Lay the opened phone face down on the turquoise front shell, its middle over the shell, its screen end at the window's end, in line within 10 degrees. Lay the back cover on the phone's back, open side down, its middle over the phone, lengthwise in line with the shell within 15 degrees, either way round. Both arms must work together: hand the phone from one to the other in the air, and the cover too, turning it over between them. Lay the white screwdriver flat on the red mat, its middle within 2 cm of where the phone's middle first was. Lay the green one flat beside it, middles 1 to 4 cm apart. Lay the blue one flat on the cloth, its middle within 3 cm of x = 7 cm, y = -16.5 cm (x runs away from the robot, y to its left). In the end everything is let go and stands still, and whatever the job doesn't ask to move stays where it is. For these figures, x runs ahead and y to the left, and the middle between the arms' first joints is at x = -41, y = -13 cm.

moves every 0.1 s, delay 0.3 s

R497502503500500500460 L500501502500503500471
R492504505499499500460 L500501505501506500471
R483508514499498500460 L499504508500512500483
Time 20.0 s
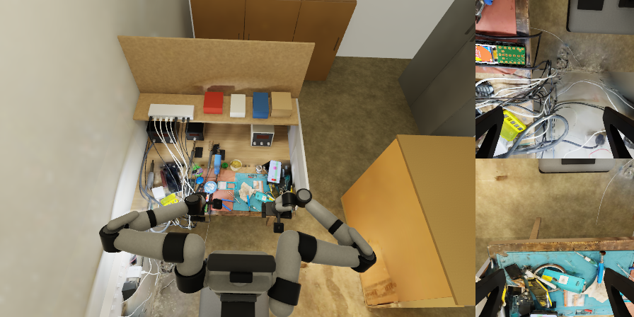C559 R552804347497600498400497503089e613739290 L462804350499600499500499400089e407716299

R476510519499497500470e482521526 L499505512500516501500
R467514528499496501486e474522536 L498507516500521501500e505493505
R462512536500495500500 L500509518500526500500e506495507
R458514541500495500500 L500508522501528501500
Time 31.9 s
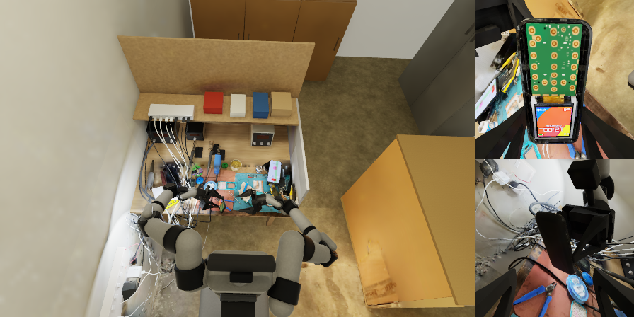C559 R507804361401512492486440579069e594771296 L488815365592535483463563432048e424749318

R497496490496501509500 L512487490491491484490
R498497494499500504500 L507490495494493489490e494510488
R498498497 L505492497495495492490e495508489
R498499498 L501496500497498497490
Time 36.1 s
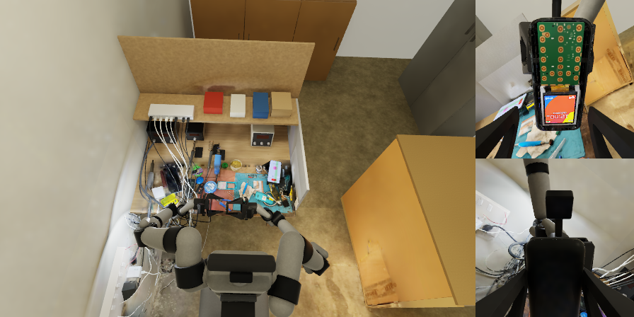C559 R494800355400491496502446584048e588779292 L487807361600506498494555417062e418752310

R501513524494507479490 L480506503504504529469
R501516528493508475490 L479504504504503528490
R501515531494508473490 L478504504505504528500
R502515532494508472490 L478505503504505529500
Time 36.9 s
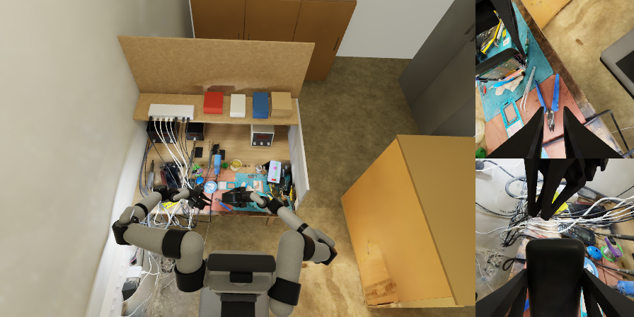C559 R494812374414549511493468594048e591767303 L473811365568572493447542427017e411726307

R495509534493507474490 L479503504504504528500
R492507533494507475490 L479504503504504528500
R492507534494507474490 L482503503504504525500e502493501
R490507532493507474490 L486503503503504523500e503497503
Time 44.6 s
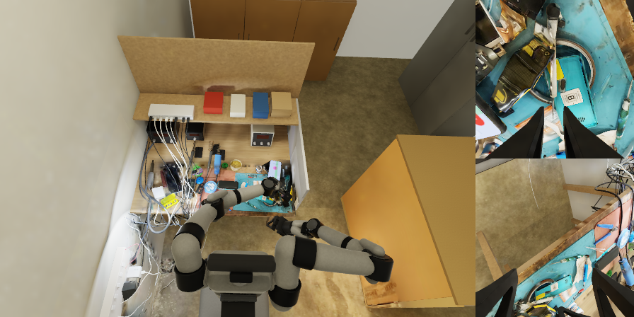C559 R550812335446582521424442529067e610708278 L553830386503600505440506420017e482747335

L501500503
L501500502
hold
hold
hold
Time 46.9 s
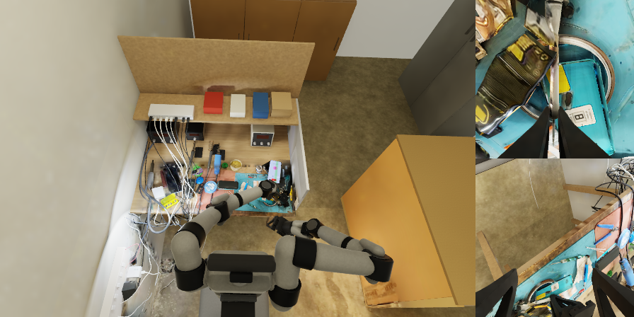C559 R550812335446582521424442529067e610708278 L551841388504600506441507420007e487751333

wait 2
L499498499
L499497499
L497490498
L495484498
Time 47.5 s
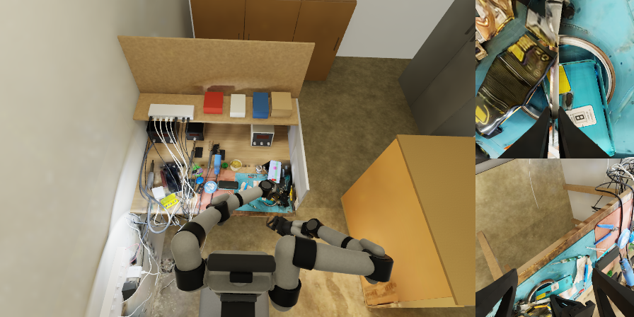C559 R550812335446582521424442529067e610708278 L551841388504600506441507419007e486751333

L485480499499503501494
L476480499499506501494
L459486500499510502494
L447491500498513502494
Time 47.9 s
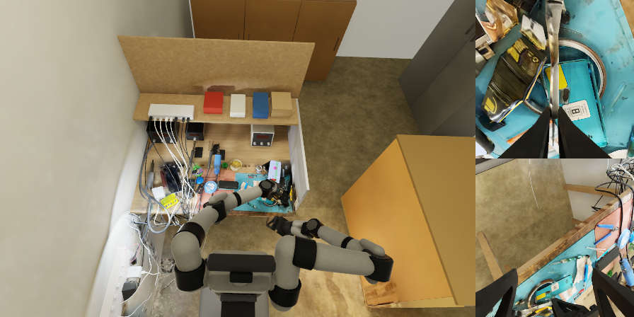C559 R550812335446582521424442529067e610708278 L551835387506600505440508421007e480750334

L436497499497515502494
L430500499497517503494
L428501498498518502494
L431500499498517501494
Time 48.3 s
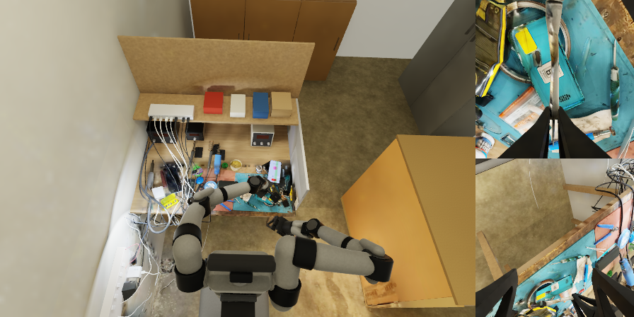C559 R550812335446582521424442529067e610708278 L535831387506600502427506432007e464745336

L432499499498517501494
L433499498498518501494
L433498499498518501494
L431499501498517501494
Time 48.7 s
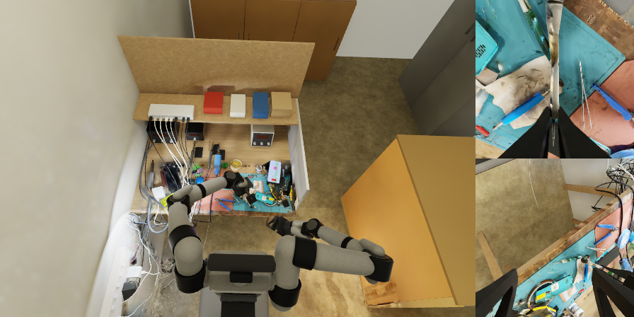C559 R550812335446582521424442529067e610708278 L509831386505600496411502453007e447739334

L433498502498516501494
L436498502499516500494
L446503500499514500494
L453509499498511500494
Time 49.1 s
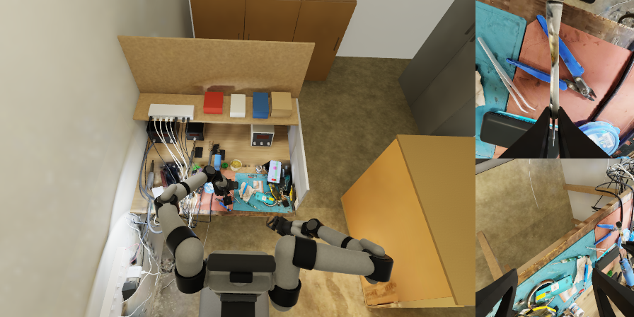C559 R550812335446582521424442529067e610708278 L483831385502600491402500479007e439735332

L469516498499507500494
L480521496499504500494
L494521496
L500518499
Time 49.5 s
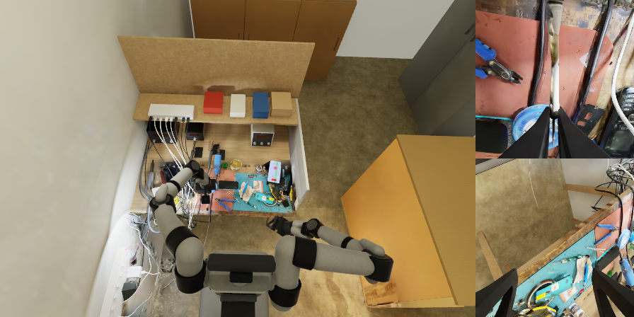C559 R550812335446582521424442529067e610708278 L462834386499600491400498494007e437735331

L502513500
L503510499
L503505500
L503503500
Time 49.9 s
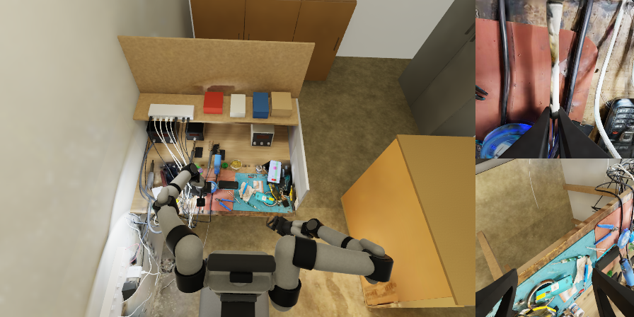C559 R550812335446582521424442529067e610708278 L460841386499600490400499496007e439740331

L502501500
L502500500
hold
hold
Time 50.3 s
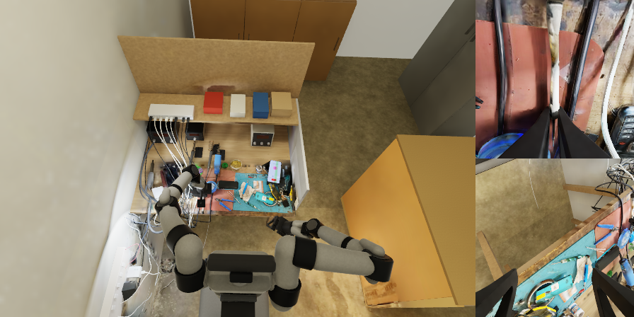C559 R550812335446582521424442529067e610708278 L461843385499600490400499497007e440742332

hold
hold
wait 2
L501499500500500499514
L500499500500500500510
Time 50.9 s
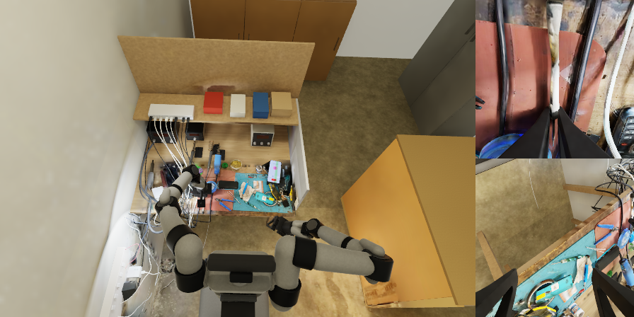C559 R550812335446582521424442529067e610708278 L461843385500600490400500497007e440742332

L500499500500500500508
hold
L499495501
L499492501
L501485501500499500500
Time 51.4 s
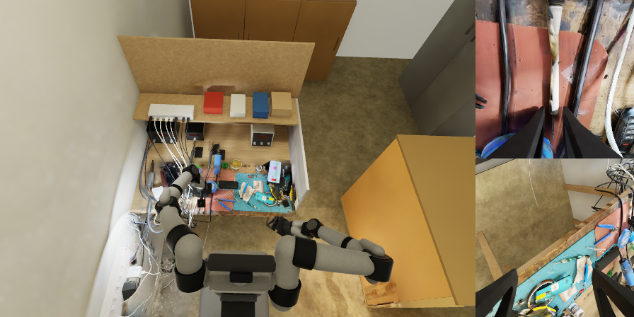C559 R550812335446582521424442529067e610708278 L461843385500600490400500497016e440741332

L501478502500498501500
L510476501501495502500
L518475500502491502500
L533480496502486502508
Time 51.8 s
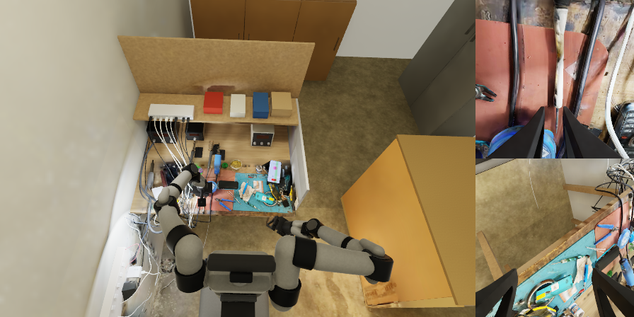C559 R550812335446582521424442529067e610708278 L463838385502599489400501495016e438738331

L541484495502482502508
L551490490501479502505
L556493488501478502500
L559494486502477502500
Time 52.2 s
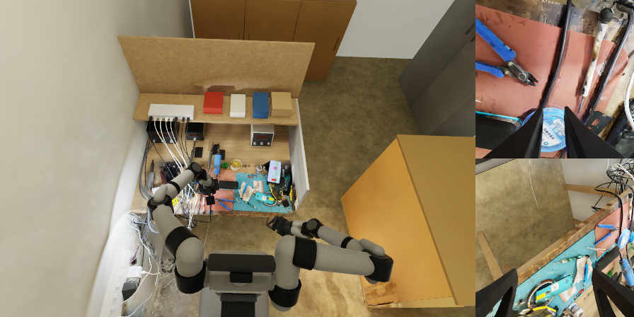C559 R550812335446582521424442529067e610708278 L476830384502600492403500477023e435733330

L562495486502477502500
L566494485501478501500
L566495485501478501500
L559501483500480501500
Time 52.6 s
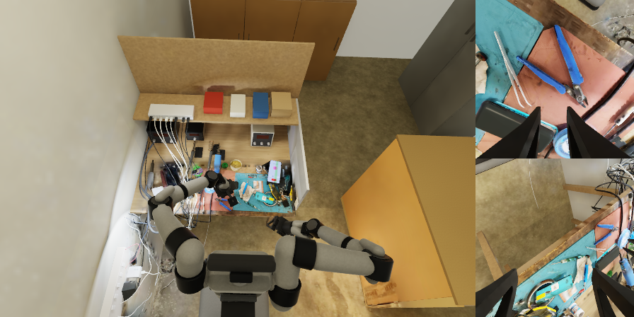C559 R550812335446582521424442529067e610708278 L498827380501600497416499445023e438733331

L554506481499483501500
L540509484499487501500
L530510487499490501500
L513512492499494501500
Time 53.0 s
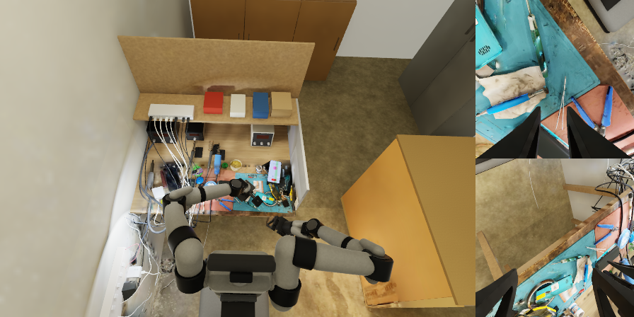C559 R550812335446582521424442529067e610708278 L521826377501600501436501423023e449738334

L503512495499497501500
L498508498
L497505500
hold
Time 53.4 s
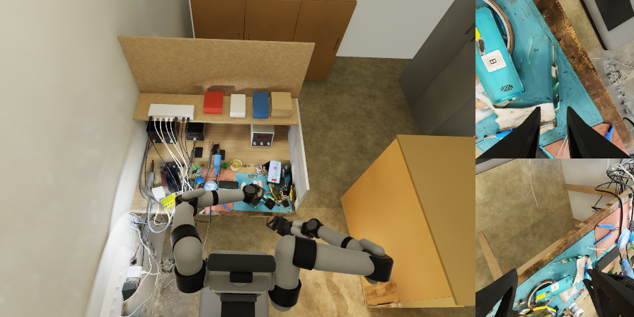C559 R550812335446582521424442529067e610708278 L529829373501600500442500418023e456743335

hold
L499502500
L499502500
L499502499
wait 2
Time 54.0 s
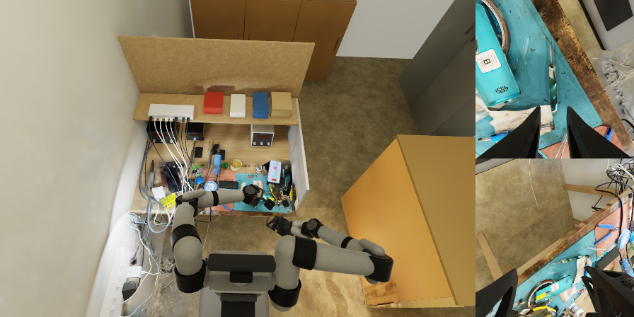C559 R550812335446582521424442529067e610708278 L529830373500600500443500418023e457744335

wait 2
L500504501
L500508501
L499517501499498500500
L500522500499497500500
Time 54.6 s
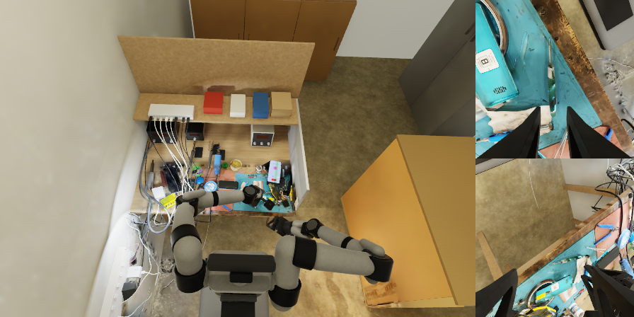C559 R550812335446582521424442529067e610708278 L529831373500600500444500417023e457745335

L501523500
L503521500500499499500
L504515500
L503511499
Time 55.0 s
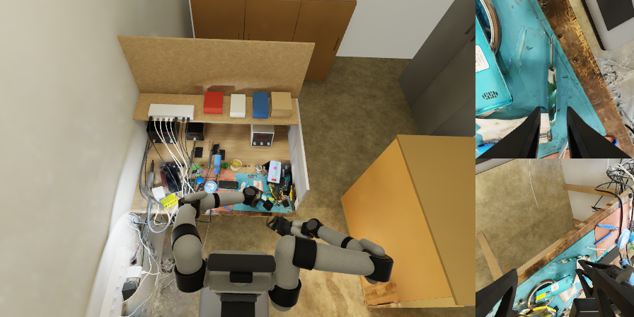C559 R550812335446582521424442529067e610708278 L527838374499600500447499415023e459748334

L503506500
L503503500
L502501500
L503500500
